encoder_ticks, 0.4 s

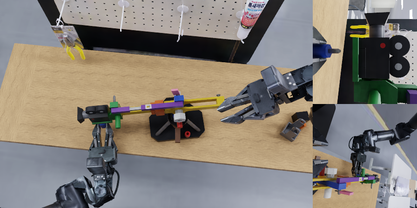R joints -73 -62 69 -100 -47 13 79, 415 -152 417, -28 78 -55, 94 33 -1, 23. L joints -10 41 -66 -96 28 -31 67, 414 196 188, 98 18 -4, 18 -98 5, 22. Camera 136 -7 1164, 36 4 -93, 11 -99 0
1219,1342,2834,914,1512,2191,2945,23,1939,2515,1298,953,2370,1699,2812,22

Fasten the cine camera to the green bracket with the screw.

1219,1342,2834,914,1512,2191,2945,24,1944,2516,1323,916,2340,1729,2822,0
